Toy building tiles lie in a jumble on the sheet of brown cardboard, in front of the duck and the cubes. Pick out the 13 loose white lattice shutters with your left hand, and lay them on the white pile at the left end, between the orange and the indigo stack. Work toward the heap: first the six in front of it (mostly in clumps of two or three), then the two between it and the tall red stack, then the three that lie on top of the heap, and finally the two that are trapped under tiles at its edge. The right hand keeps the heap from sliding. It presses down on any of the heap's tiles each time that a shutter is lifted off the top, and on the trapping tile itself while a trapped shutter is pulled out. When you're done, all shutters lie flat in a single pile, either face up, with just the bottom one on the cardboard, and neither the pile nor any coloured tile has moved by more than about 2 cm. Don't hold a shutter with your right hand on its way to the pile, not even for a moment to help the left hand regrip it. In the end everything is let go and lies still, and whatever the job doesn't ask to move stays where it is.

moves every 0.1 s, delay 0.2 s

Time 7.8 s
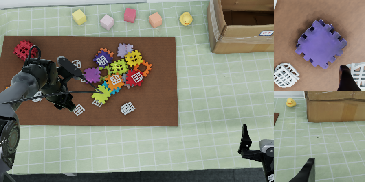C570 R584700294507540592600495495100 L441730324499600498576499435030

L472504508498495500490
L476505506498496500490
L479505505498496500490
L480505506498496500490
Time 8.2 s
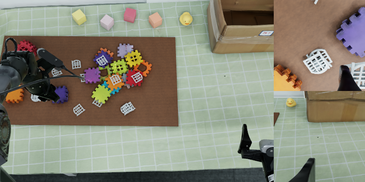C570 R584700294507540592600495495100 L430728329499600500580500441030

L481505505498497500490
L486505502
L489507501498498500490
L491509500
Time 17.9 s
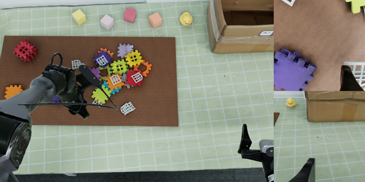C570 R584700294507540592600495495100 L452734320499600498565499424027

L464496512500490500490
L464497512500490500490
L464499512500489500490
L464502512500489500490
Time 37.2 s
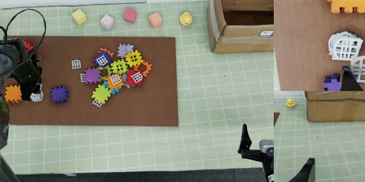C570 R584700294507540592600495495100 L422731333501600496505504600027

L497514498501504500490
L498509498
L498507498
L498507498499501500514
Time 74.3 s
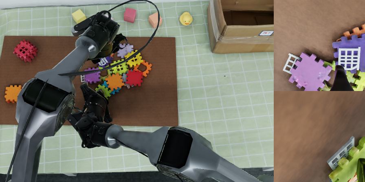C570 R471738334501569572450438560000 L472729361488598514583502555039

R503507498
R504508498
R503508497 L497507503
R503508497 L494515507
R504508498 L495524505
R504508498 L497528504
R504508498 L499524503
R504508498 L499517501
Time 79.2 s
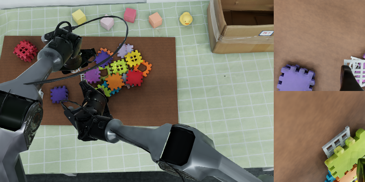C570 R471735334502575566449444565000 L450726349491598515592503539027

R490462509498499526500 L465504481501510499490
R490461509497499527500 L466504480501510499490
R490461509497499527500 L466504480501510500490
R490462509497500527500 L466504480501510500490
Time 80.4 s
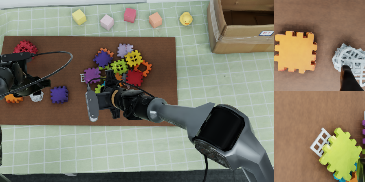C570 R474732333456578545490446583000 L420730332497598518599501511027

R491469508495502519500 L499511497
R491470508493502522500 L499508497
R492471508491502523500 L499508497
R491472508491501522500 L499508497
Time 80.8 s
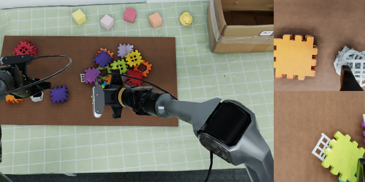C570 R475732332446575539501455589000 L419732332499598519600500509026

R491474507491501521500 L499508497
R491477506490500521500 L499506497
R492480505490500520500 L499504498
R492481505489500520500
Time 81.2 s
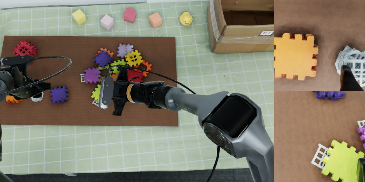C570 R475731333433567530514471595000 L419733331499598519600500510026

R492481505490500519500
R492481505489499519500
R492481505489499519500
R492483505495498514500
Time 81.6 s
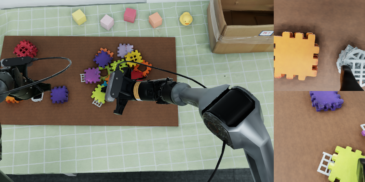C570 R474732333422558522521491597000 L419734331499598518599500510026

R492483506501498509500
R492484508505498505500
R492484509506498504500
R491483509506498504500
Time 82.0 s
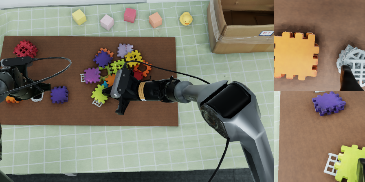C570 R475735332416552516522506597000 L419734331499598518599500510026

R491480509507498504500
R491477510507498504500
R491475510507498504500
R491475510507498504500
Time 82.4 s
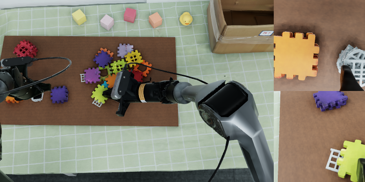C570 R475737331416552516522507597000 L419734331499598518599500510026

R491475510507498504500
R492478508506498503500
R495483505505498502500
R497490503503499501500
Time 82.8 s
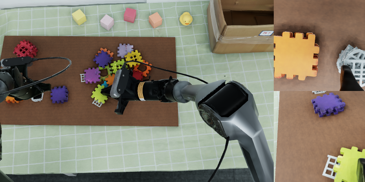C570 R473734333414549517522505597000 L419734331499598518599500510026

R499496501
hold
hold
hold
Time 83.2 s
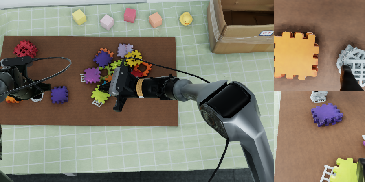C570 R472731334414548517521502598000 L419734331499598518599500510026

R502504502 L500499500499500501514
R504509504 L500499500499500501510
R503508504 L502488500499501501506
R502508502 L503476500499502500500
R502511498 L513474499498506500500
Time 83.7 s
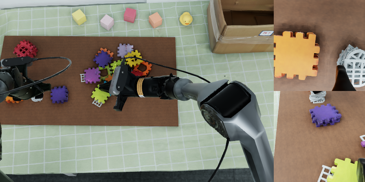C570 R473731335414547518521501598000 L419734331498598518599500511036

R503514496 L523476498497509500500
R504516495 L532485496496513501500
R505517495 L536490494496514501500
R506518495 L538494494496515501500
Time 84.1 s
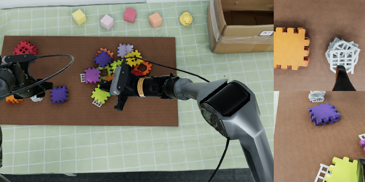C570 R473732335413547517520500598000 L425729330500599514600499503036

R506518494 L538496494496514501500
R509521494 L538497495496514501500
R511523495 L538498494496514502500
R510520496 L538500494496513502500
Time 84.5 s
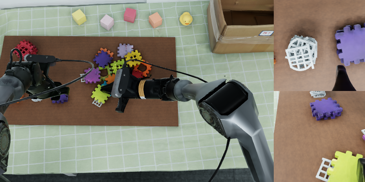C570 R474735334413547517519500598000 L438728327502600509599499487036

R507515497 L538501493495513502500
R504511497 L535502493495512502500
R503510497 L530501494496511502500
R503510497 L525501495496509502500
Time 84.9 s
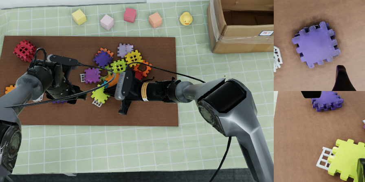C570 R476738334413547517519500598000 L449729325502600505596499474036

R503510497497501499500 L515500497498506502500
R503509497 L512500498498505502500
R503508497 L511500498498504502500
R503508497 L512500499498504502500
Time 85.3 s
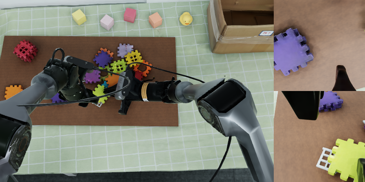C570 R476738334413546518520500598000 L457730324501600501593499464036

R503507497 L511500499499504501500
R503507498 L509500499499503501500
R503507498 L508500499499503501500
R502506498 L509500499499504502500
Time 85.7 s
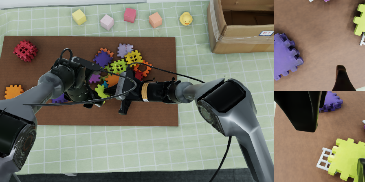C570 R476738334413546518520501598000 L460731323500600499592499461036

R502506498 L508500499499503502500
R502506498 L505499500
R502505499 L502498500
R502505499 L501497501
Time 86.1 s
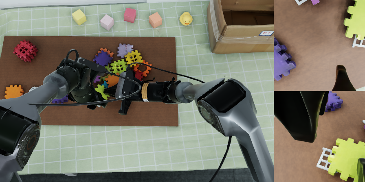C570 R476738334413546518520501598000 L463732322500600498591500458036

R502505499 L501497501
R502504499 L501497501
R502504499 L500498500
R501503500
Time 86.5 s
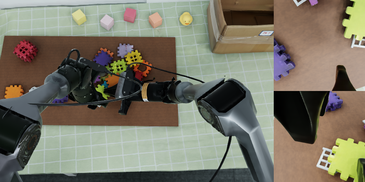C570 R476738334413546518520501598000 L463731322499600498591500457036

R501502500
R500502499
R501502499
hold
L502513502
L503526502500500499500
L508532504
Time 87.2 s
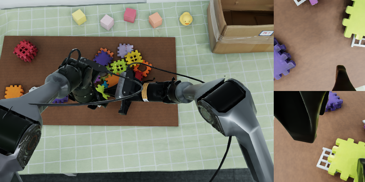C570 R476738334413546518520501598000 L463732322498600497590500457036

L513531506
L510520503
L507510503
L504503504
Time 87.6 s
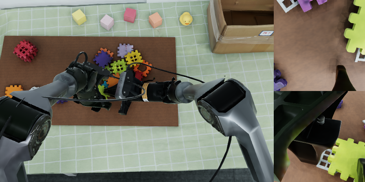C570 R476738334413546518520501598000 L465740322498600496590500457036

L503503504
L503503503
L503503503
L503502503
L502502503
L502502502
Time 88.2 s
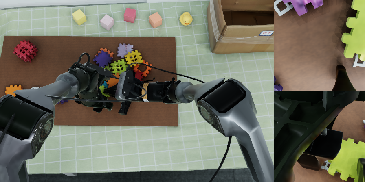C570 R476738334413546518520501598000 L465741323498600496590500457036

L502502502
L502502502501500499491
L502502502501500499491
L501502500500500499486
L500501498500500500490
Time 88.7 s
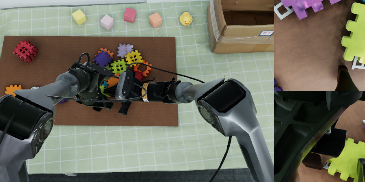C570 R476738334413546518520501598000 L466741324499600498590500457029

L500501498499500500491
L500501498499500500491
L500501498499500500491
L499501497
L498500496
L495500492
L493500488
L491499484
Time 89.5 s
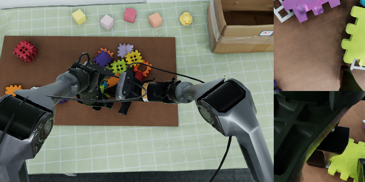C570 R476738334413546518520501598000 L466741324499600499590500457028

L488499480
L487496479497499501490
L487493479496499502490
L489480484497500502490
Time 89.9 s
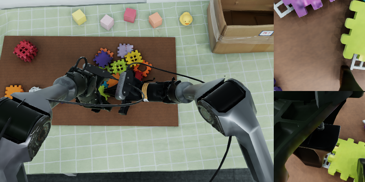C570 R476738334413546518520501598000 L465741322501600501590500457028

L492467489
L494470493
L494480495
L495488498
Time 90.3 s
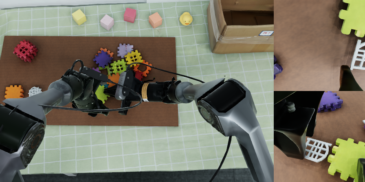C570 R476738334413545518520501598000 L463737318500600499590500457028

L496490499
L496491499
L496491499
L497492500
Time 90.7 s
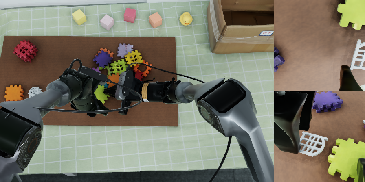C570 R476738334413545518520501598000 L463735317499600498590500457028

L498495501
L498498500
hold
hold
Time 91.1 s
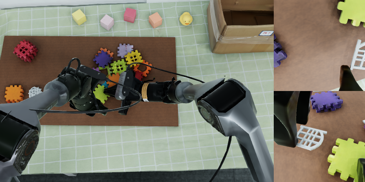C570 R476738334413545518520501598000 L463733317499600498590500457028

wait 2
L489495502500493500490
L479490505499486500490
L471487506499480500490
L469486507499477500490
R491488503 L472488508500479500490
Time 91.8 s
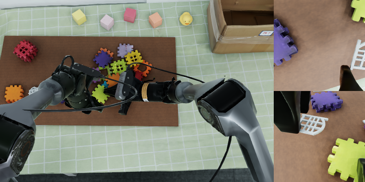C570 R476738334413545518520501598000 L458731318499600498593500464028

R483476506 L475492508500481499490
R478467508 L477494507500483499490
R479462507 L473496508500480499490
R483457506503500503500 L470497509501478500490
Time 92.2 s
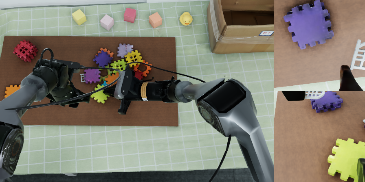C570 R475738334414548517521503598000 L448728321499600497599501485028

R487455506504499506500 L467499510501476499490
R486453506505499508500 L467499511500476499490
R481448516505503507500 L466500511500476499490
R476444527505507506500 L466502510499475499490
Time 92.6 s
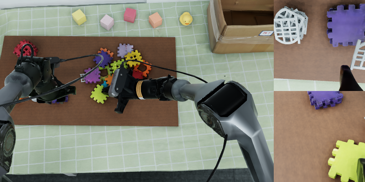C570 R474738334418555516522504597000 L437727323499600498600501508028

R471446536505511505500 L469507508499476499490
R469449538505511506500 L474510507499479499490
R472453532505510507500 L481510506499483499490
R476465524503507506500 L489514505499487499490
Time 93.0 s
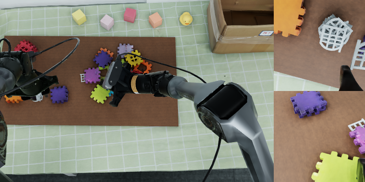C570 R472734341423559524532502595000 L426726327499600499595501532028

R479473517502506506500 L495516504500491499490
R479475513502504506500 L498517503500493499490
R479473511502503507500 L499516504501494499490
R479468509503502508500 L500514502500495499490
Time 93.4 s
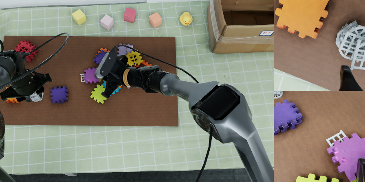C570 R469736348430563533542500591000 L421730327499600497590502544028

R480466507503500509500 L501511501500496499490
R481468505504498510500 L502508499500497499490
R482470504504498510500 L502507499
R483473503504498510500 L502507499
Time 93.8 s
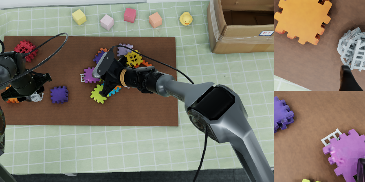C570 R469738350432564535545500589000 L421732328499600498589502546027

R483473503504498509500 L502506500
R483473502503498509500 L501505500
R484473502503497508500 L501503499
R484472502503497508500 L501502499
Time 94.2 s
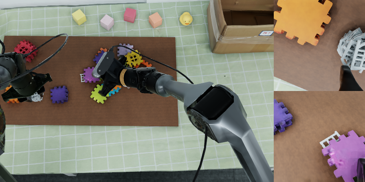C570 R468738350431563536546500589000 L421733328500600498588501547027

R484473501503497508500
R485472501503498508500
R486474501502498508500
R488476501502498507500
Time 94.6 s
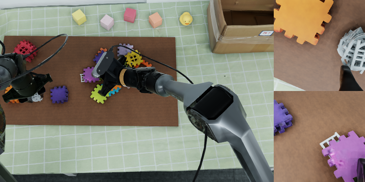C570 R468738350430562536546500589000 L421733328500600498588501548027

R491480502502498505500
R495485502502499503500
R497489501
R499494501
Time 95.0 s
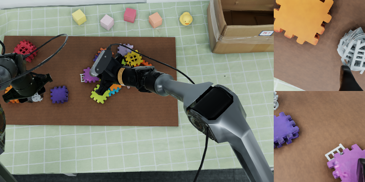C570 R465734350426558535544501590000 L421733328500600498588501548027

R500497500
hold
hold
hold
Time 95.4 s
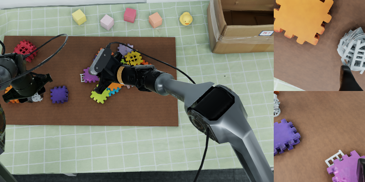C570 R464732351426557535544501590000 L421733328500600498588501548027

hold
hold
R500505500 L500500500500500500514
R500509500 L500500500500500500509
R500509500 L501489501500498500505
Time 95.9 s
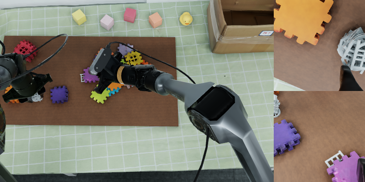C570 R464732351426557535544501590000 L421733328500600498588501548029

R500508500 L502478501499496500500
R501511499 L507475506500489500500
R503514498 L513475510501483500500
R503515497 L518483514501479500500
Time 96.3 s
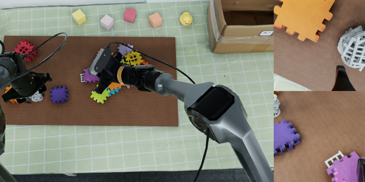C570 R464732351426557536543500590000 L421731328500600497586501551037

R505517497 L521488515501478500500
R506519496 L522492515500477500500
R506520496 L523497514499477500500
R508522497 L523499514499477500500
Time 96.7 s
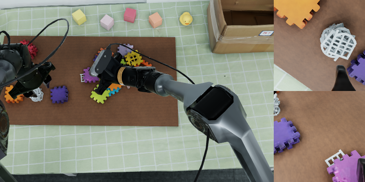C570 R464734350425556536543500590000 L428727333501600499571501571037

R510523498 L523500514499477500500
R509519498 L522500514499477500500
R507515499 L522500514499477500500
R506511501 L523501513499477500500
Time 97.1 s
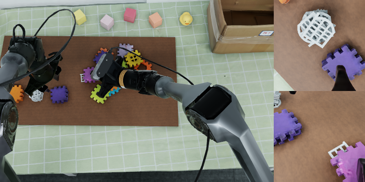C570 R465737349425556535543500590000 L434728337501600498553501585037

R505510501 L523501513500477500500
R505510501 L523501513500477500500
R505510500 L523500514499476500500
R504509500 L521500513499478500500
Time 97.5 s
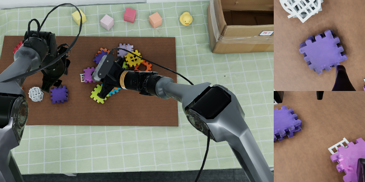C570 R466738349425556535543500591000 L442729341501600498530501596037

R504508500 L518500510499481500500
R504508500 L515500508499484500500
R504507500 L510499505499490501500
R504507500 L508499504499492501500
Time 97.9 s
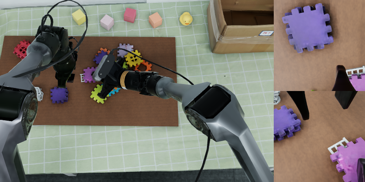C570 R466738349424555535543501590000 L448730345501600499506501600037

R504506500 L507499504499493500500
R503506500 L507499504499493500500
R503506500 L507499504499492501500
R503505500 L508499504499492501500
